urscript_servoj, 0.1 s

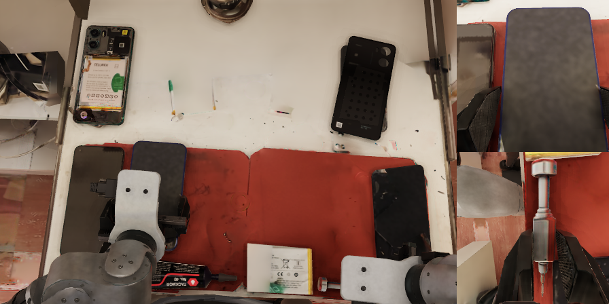R joints -31 -108 63 -44 35 16 29, 122 -175 23, 1 37 -93, 100 -7 -2, 17. L joints -12 43 -28 -46 -88 42 79, 233 108 24, 68 -1 -73, -3 -100 -2, 77. Camera 97 -1 676, 30 1 -95, 4 -100 0
servoj([-0.5492, -1.8804, 1.1001, -0.7712, 0.6130, 0.2842, 0.5147]) # right
rq_move(203) # right
servoj([-0.2081, 0.7422, -0.4887, -0.8079, -1.5398, 0.7389, 1.3744]) # left
rq_move(17) # left

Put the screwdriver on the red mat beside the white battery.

servoj([-0.5471, -1.8662, 1.1029, -0.7655, 0.6053, 0.2897, 0.5085]) # right
rq_move(246) # right
servoj([-0.1831, 0.7435, -0.4962, -0.8119, -1.4983, 0.7328, 1.3462]) # left
rq_move(49) # left
